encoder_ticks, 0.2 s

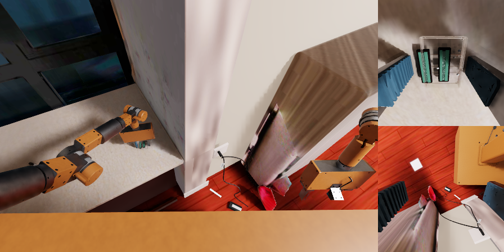R joints 140 -32 -138 -114 85 113 -131, 228 -429 254, -24 0 -97, -1 100 1, 88. L joints -128 -96 126 -32 -18 68 -35, 577 262 12, 0 0 -100, 16 -99 0, 62. Torso joints 195. Base. Camera 60 1 885, 59 0 -81, -1 -100 -1
3645,1684,480,753,3019,3335,561,88,594,952,3485,1680,1838,2824,1650,62,195,0,0,2048

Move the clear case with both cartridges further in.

3645,1684,480,753,3019,3335,561,88,599,954,3485,1668,1841,2831,1646,62,195,0,0,2048
